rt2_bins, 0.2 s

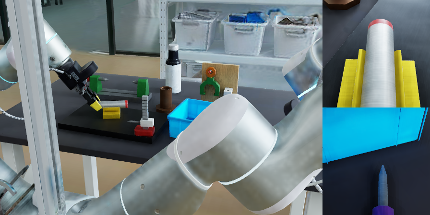R 504 -427 16, 36 61 -71, 86 -51 0, 16. L 544 165 59, 22 -53 -82, -93 -38 0, 26. Camera -563 -394 560, 88 27 -39, 29 -96 -1

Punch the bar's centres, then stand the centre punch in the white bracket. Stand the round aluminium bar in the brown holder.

0 127 128 133 128 128 128 255 128 128 134 128 128 128 255
